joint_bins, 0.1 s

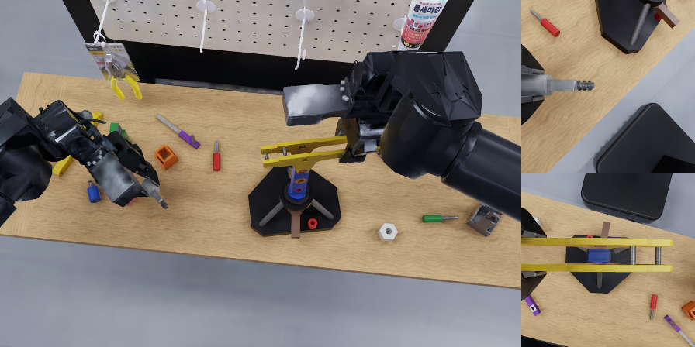R joints -103 -35 94 -100 -18 49 82, 487 -106 406, -4 13 -99, 97 25 0, 29. L joints -44 56 -47 -93 -6 -18 -81, 441 237 262, -4 -40 -92, -74 63 -24, 20. Camera 136 -7 1164, 36 4 -93, 11 -99 0

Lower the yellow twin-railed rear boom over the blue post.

132 127 129 127 129 128 124 0 128 128 128 128 128 128 128 0
